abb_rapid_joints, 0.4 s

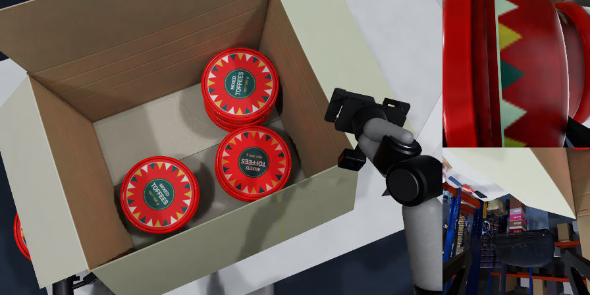R joints -113 46 -80 -64 -42 -50 -40, 550 -273 627, 68 -18 -71, 24 97 -1, 89. L joints 34 0 73 -105 -70 -66 1, 246 482 158, 98 13 -14, -14 -2 -99, 61. Camera 320 5 1356, 19 0 -98, -2 -100 0
T_ROB_R: MoveAbsJ [-113.1,46.2,-79.6,-64.0,-42.5,-50.4,-40.1], vmax, fine, tool0;
T_ROB_R: g_MoveTo 89.3;
T_ROB_L: MoveAbsJ [33.7,-0.2,72.6,-105.0,-70.4,-66.2,0.8], vmax, fine, tool0;
T_ROB_L: g_MoveTo 61.3;

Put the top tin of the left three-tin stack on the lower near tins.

T_ROB_R: g_MoveTo 90.0;
T_ROB_L: MoveAbsJ [33.6,-0.9,73.5,-106.4,-67.6,-66.9,-2.3], vmax, fine, tool0;
T_ROB_L: g_MoveTo 20.9;
